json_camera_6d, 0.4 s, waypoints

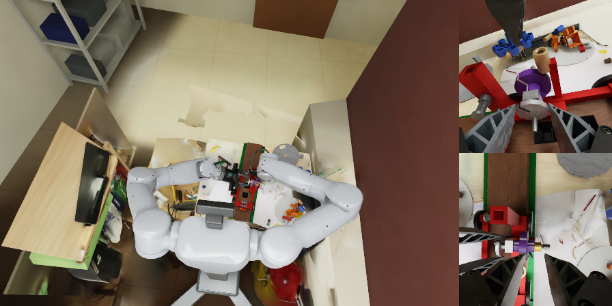R 160 127 1311, 3 30 95, 98 18 -9, 21. L 93 145 1375, 87 26 42, -19 96 -21, 37. Camera 1355, 2 -48 -88
{"right": {"position": [0.160, 0.127, 1.311], "rotation": [0.202, -0.937, 0.285, 0.979, 0.183, -0.091], "gripper": 0.021}, "left": {"position": [0.093, 0.145, 1.375], "rotation": [0.457, -0.099, -0.884, -0.189, 0.960, -0.206], "gripper": 0.037}}

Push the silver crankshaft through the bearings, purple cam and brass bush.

{"right": {"position": [0.160, 0.127, 1.311], "rotation": [0.202, -0.937, 0.285, 0.979, 0.184, -0.090], "gripper": 0.021}, "left": {"position": [0.097, 0.146, 1.374], "rotation": [0.457, -0.099, -0.884, -0.188, 0.961, -0.205], "gripper": 0.000}}
